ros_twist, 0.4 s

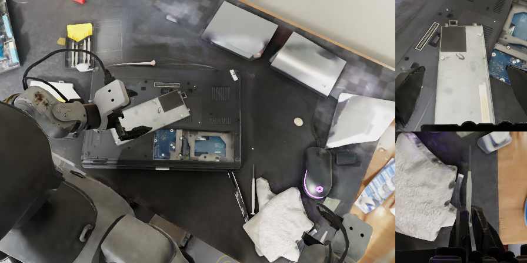R 122 -425 72, 25 -2 -97, -18 -98 -3, 4. L 235 16 86, 59 -53 -61, -67 -74 0, 82. Camera 49 -197 765, 27 12 -95, 40 -92 0

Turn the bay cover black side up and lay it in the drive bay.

right_twist: {linear: {x: -0.003, y: -0.001, z: -0.001}, angular: {x: 0.00, y: 0.00, z: 0.00}}
right_gripper: {position: 0.000}
left_twist: {linear: {x: 0.000, y: 0.000, z: 0.000}, angular: {x: 0.00, y: 0.00, z: 0.00}}
left_gripper: {position: 0.082}
